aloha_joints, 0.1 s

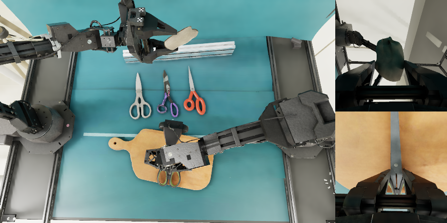R joints 14 34 -9 1 67 112, -124 1 39, 0 -2 -100, -14 -99 2, 21. L joints 33 -4 28 56 -45 -145, 159 -1 347, -5 -100 7, 11 7 99, 54. Camera -168 2 806, 29 1 -96, 2 -100 -1
[0.582, -0.077, 0.494, 0.981, -0.783, -2.537, 0.78, 0.251, 0.589, -0.163, 0.020, 1.162, 1.948, 0.30]

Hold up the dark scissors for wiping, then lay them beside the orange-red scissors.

[0.561, -0.063, 0.490, 0.997, -0.820, -2.606, 0.18, 0.231, 0.483, -0.171, 0.020, 1.249, 1.850, 0.00]
